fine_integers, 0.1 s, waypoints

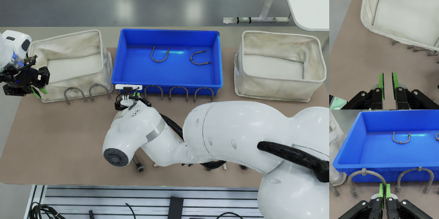R 511 132 48, 88 -3 -48, -3 -100 0, 5. L 438 412 188, 20 1 -98, 48 -87 9, 17. Camera -1 0 853, 49 3 -87, 2 -100 -2
51133,13194,4750,26809,-412,15961,489,43805,41174,18847,29796,7826,3110,1733

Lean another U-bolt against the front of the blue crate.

51307,13342,4901,26772,-454,16076,0,43788,41148,18853,29843,7728,3170,1736
